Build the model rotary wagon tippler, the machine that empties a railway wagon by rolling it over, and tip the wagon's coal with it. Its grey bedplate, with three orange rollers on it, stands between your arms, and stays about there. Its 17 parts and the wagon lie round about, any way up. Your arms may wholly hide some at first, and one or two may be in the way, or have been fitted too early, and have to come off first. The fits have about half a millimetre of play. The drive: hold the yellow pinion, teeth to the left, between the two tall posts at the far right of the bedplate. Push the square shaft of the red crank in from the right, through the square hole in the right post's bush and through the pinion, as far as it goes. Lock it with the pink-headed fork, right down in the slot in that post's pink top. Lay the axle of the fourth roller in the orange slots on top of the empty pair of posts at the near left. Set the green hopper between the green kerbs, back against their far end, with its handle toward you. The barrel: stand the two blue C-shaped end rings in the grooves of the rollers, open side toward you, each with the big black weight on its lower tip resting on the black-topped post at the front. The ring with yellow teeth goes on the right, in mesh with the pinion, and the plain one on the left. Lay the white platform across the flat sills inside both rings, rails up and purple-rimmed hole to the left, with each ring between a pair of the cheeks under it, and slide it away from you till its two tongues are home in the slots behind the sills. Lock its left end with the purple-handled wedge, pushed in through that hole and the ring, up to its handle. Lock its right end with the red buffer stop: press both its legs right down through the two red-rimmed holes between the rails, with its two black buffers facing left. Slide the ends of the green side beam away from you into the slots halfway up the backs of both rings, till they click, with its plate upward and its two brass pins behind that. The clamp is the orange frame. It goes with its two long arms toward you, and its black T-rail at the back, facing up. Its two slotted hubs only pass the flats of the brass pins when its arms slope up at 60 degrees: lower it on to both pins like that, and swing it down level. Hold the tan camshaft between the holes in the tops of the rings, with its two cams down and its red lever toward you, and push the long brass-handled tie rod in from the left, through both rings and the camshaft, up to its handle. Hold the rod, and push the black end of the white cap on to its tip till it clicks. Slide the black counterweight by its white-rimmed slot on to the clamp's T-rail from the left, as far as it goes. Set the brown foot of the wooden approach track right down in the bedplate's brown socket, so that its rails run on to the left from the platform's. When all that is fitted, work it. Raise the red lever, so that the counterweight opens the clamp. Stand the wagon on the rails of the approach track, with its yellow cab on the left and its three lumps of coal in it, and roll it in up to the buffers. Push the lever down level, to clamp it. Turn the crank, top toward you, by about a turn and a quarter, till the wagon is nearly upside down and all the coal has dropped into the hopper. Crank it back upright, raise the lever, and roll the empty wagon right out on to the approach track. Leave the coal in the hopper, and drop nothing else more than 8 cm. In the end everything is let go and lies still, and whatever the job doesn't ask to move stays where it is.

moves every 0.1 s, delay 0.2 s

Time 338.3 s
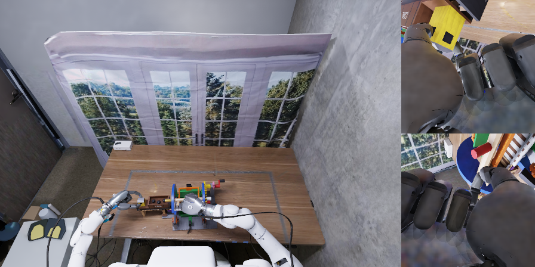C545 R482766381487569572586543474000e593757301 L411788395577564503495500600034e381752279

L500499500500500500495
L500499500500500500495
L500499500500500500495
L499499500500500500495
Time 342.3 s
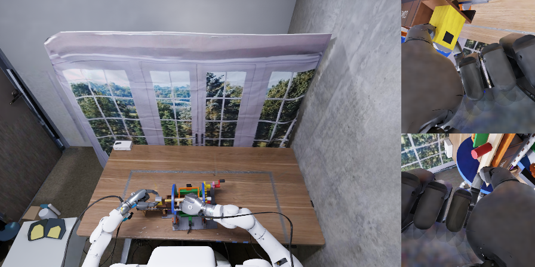C545 R482766381487569572586543474000e593757301 L438788397577564504495500600028e386757274

L511499499
L511499500
L513499500
L510499500
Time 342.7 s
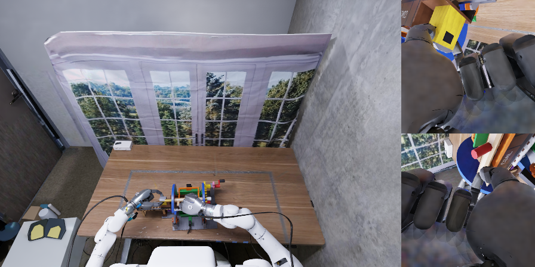C545 R482766381487569572586543474000e593757301 L443788397577564503495500600028e387758273

L508498500
L507498500
L508498501
L509499501
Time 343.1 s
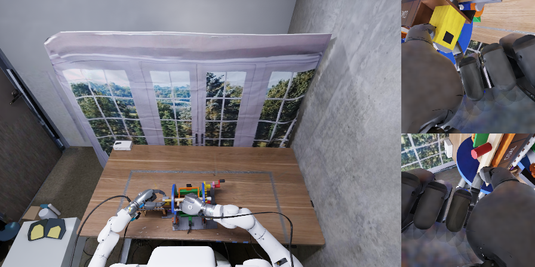C545 R482766381487569572586543474000e593757301 L447788397577564503495501600028e388759273

L507499500
L504498500
L501498500
hold
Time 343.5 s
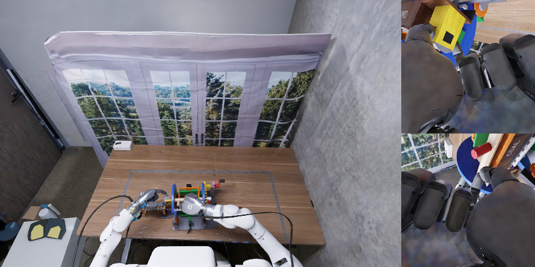C545 R482766381487569572586543474000e593757301 L449788397577564503495500600028e389759273

hold
L506499500
L510499500
L511499501
L509499501
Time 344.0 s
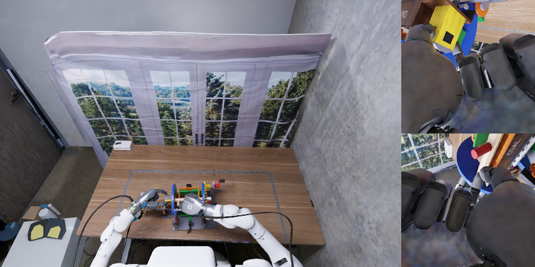C545 R482766381487569572586543474000e593757301 L451788397577564503495500600028e389759273

L506499500
L506499500
L507499501
L508499501
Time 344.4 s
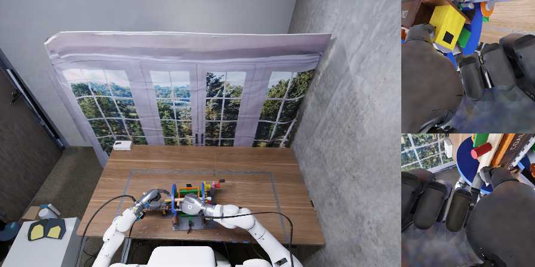C545 R482766381487569572586543474000e593757301 L454788397577564503495500600028e390760273

L506499500
L503499500
hold
hold
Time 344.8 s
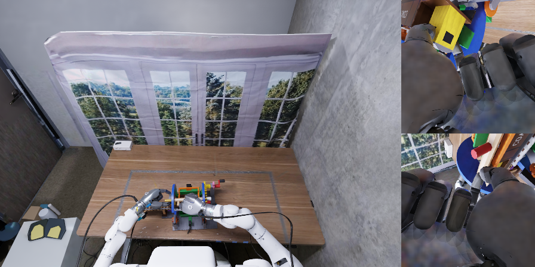C545 R482766381487569572586543474000e593757302 L456788397577564503495500600028e390761273

hold
R500488510493501501500 L502499500
R499476519486503502500 L503499500
R500477520492503502500 L502499500
R498488521491503502500
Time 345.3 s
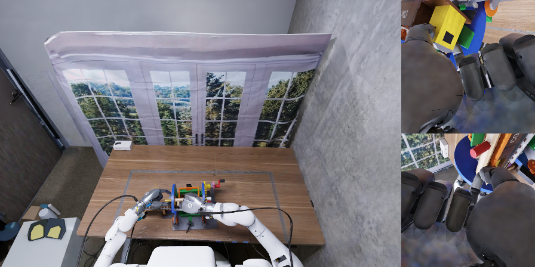C545 R482764382488574566586541469000e592757306 L456787397577564503495500600028e390761273

R498498523485505502500
R498501530483506503500
R497506526484504503500
R498507519489503502500
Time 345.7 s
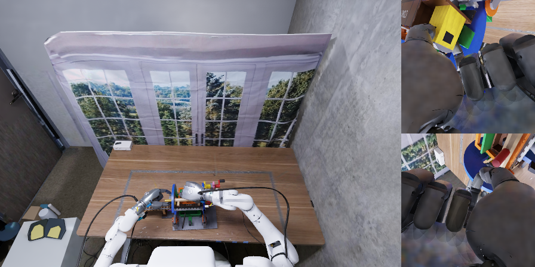C545 R482760391489585552582537457000e588754318 L456787397577564503495500600028e391761273

R499509510496502501500
R499512503
R499513500498500500500
R499512500
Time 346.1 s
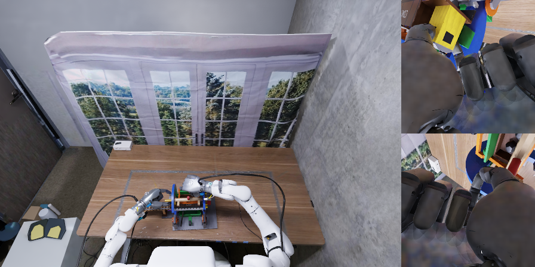C545 R482763398489590542579534449000e586753324 L456787397577564503495500600028e391761274

R498509500
R498508500
R498508500
R499509500498500500500
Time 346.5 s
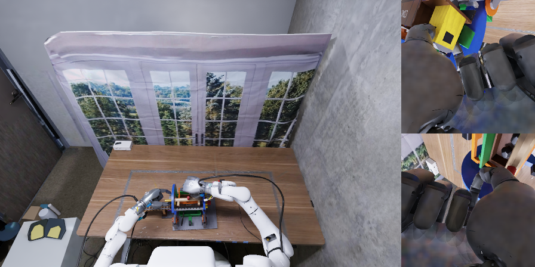C545 R482767398489591541579533449000e585754323 L456787397577564504495500600028e391761274

R499508500
R499504500
hold
hold
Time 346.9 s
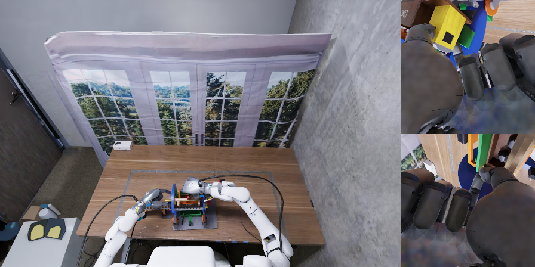C545 R482770398489591539579532448000e585754322 L456787398577564504495500600028e391761274

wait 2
R499498496
R500496492
R500495490
R502495491
R501496491
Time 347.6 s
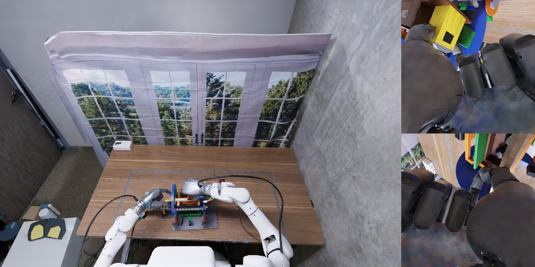C545 R481769396489591539580532448000e585755322 L456787398577564504495500600028e391761274

R501497491
R501499490
R502499489
R502501489
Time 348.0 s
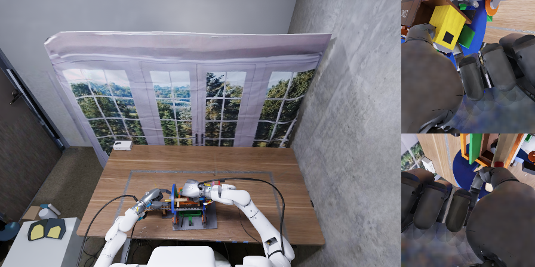C545 R481768393489591539580532448000e586755319 L456787398577564504495500600028e391761274

R501502490
R501503490
R501504491
R501506491
